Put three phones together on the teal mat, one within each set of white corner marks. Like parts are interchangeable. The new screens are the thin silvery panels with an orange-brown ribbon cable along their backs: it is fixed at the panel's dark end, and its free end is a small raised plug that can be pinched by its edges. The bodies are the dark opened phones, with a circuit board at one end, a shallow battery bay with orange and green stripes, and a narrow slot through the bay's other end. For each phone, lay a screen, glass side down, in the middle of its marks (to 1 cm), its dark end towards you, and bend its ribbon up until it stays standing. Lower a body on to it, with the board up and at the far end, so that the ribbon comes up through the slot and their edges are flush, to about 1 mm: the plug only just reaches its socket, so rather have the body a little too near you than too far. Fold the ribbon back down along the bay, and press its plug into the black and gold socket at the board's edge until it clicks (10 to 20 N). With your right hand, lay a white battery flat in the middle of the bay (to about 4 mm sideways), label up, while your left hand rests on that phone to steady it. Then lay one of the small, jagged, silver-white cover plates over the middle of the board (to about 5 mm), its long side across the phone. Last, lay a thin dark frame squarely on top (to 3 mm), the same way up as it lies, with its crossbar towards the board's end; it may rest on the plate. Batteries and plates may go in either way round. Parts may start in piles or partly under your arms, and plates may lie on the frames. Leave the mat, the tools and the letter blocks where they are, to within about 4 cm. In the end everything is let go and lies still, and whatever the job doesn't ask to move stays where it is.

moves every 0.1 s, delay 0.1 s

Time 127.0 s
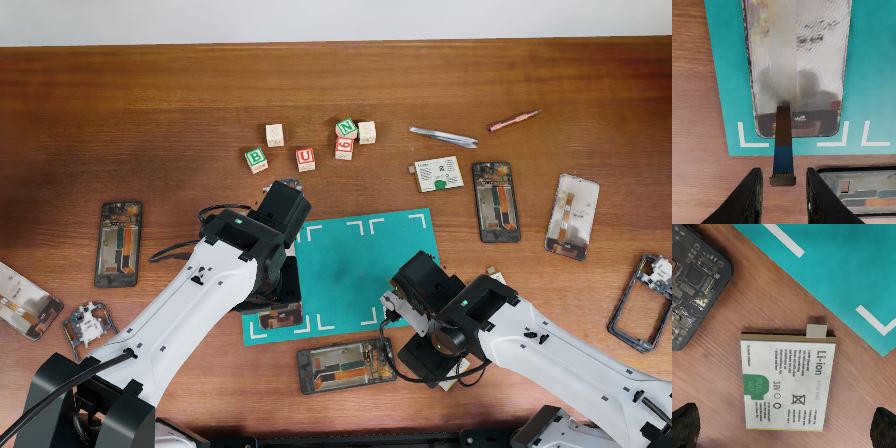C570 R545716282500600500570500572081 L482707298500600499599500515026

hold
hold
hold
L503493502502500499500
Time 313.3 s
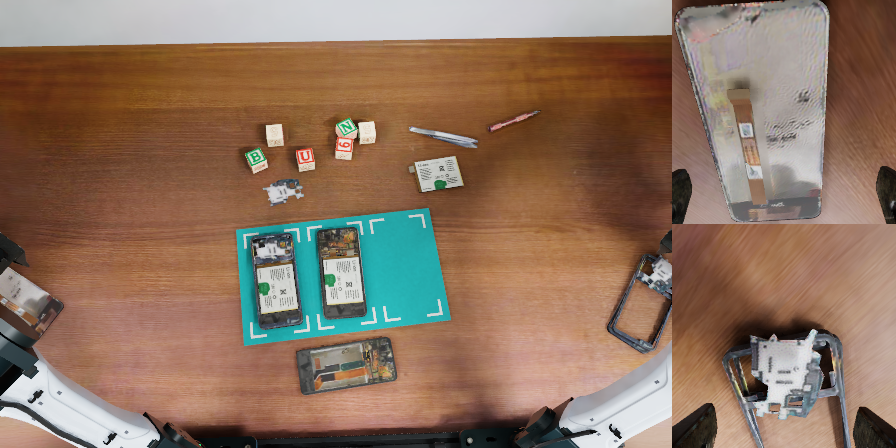C570 R645715314501600500569499428066 L375719305505600498554499584088

L483492500502497506500
L483492500502497506500
L486493500502497505500
L490494501502498504500
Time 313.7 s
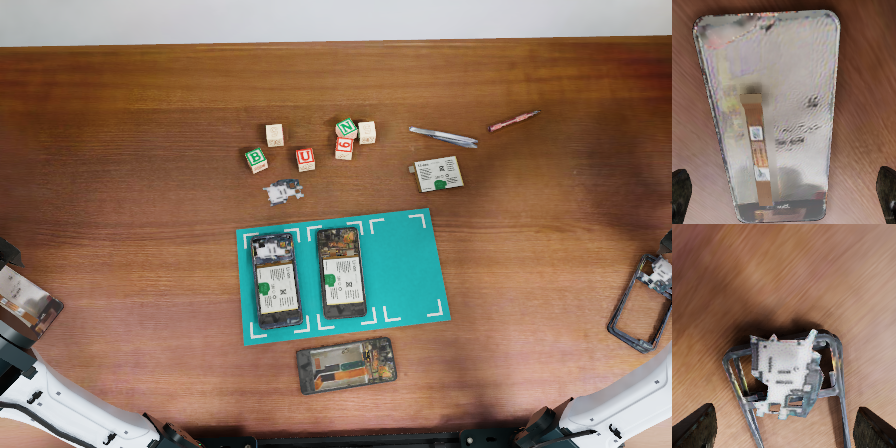C570 R645715314501600500569499428066 L373718305503600499552500585088

L494496502
L497496502
L498496502
L499497501
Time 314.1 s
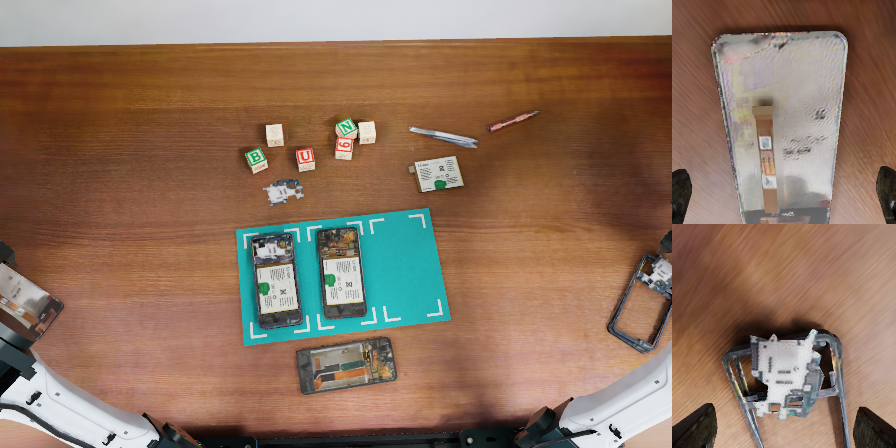C570 R645715314501600500569499428066 L371717305501600499551500586088

L500498501
L500498501
L500498500
L501498500
